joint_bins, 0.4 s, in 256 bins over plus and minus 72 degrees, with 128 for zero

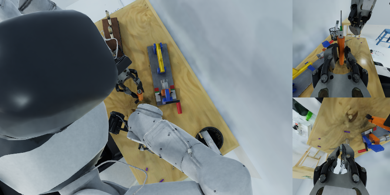R joints 24 -67 -52 -131 -36 -14 48, 203 -123 127, 1 1 -100, 74 67 1, 7. L joints 67 -48 -13 -86 71 -11 42, 243 2 121, 26 -97 0, -97 -26 -1, 18. Camera 155 -197 1359, 8 14 -99, 86 -51 0

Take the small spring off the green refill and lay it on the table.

109 137 113 140 101 134 120 3 128 128 128 128 128 128 128 0
